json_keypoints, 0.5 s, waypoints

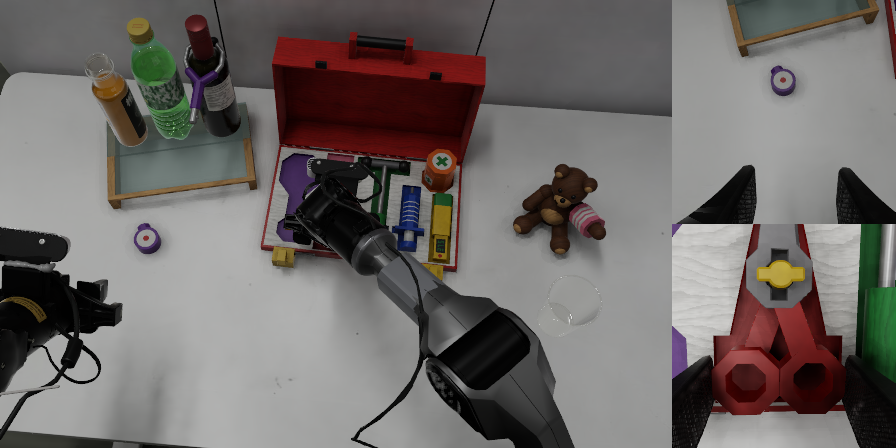R 417 17 42, 32 -1 -95, -2 -100 0, 64. L 234 295 226, 58 -2 -81, -4 -100 0, 40. Camera 4 -22 954, 42 4 -91, 10 -99 0
{"right": {"points": [377.9, 17.7, 155.1, 417.6, 58.8, 41.6, 415.7, -24.9, 41.5]}, "left": {"points": [164.4, 298.1, 323.2, 233.0, 265.4, 225.7, 235.3, 325.1, 225.5]}}

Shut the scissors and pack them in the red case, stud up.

{"right": {"points": [376.4, 17.8, 149.8, 416.4, 39.4, 36.6, 415.4, -3.7, 36.3]}, "left": {"points": [164.4, 298.2, 323.2, 233.1, 265.2, 225.8, 235.2, 325.3, 225.5]}}
